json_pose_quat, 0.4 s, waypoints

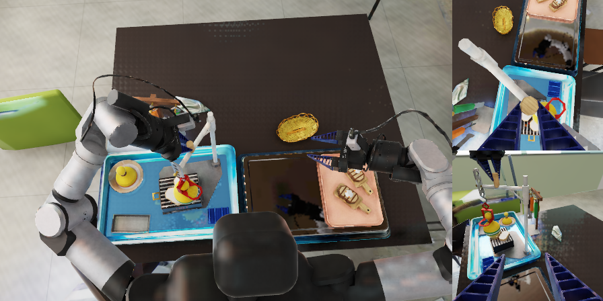R 389 -249 416, 34 91 -24, 94 -35 1, 54. L 410 115 439, 10 -57 -81, -98 -17 0, 21. Camera 6 25 1356, 38 -2 -92, -7 -100 -1
{"right": {"position": [0.389, -0.249, 0.416], "rotation": [0.350, -0.645, -0.453, -0.507], "gripper": 0.054}, "left": {"position": [0.410, 0.115, 0.439], "rotation": [0.196, 0.729, -0.613, 0.233], "gripper": 0.021}}

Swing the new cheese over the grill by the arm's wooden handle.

{"right": {"position": [0.389, -0.249, 0.417], "rotation": [0.349, -0.645, -0.453, -0.508], "gripper": 0.055}, "left": {"position": [0.423, 0.125, 0.438], "rotation": [0.201, 0.717, -0.627, 0.228], "gripper": 0.014}}
